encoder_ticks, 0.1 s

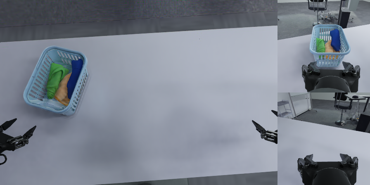R joints 84 -74 -86 117 4 -29 -78, 303 -449 181, 77 30 -57, 38 -93 2, 89. L joints 94 -58 -84 -112 -10 38 71, 331 449 193, 71 -36 -61, -40 -91 9, 87. Camera 146 36 1025, 32 -2 -95, -6 -100 0
3001,1203,1072,3380,2098,1716,1161,89,3113,1388,1090,775,1936,2485,2854,87

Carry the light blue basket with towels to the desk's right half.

3001,1203,1072,3380,2098,1716,1161,89,3213,1650,1164,873,1626,2522,2641,72
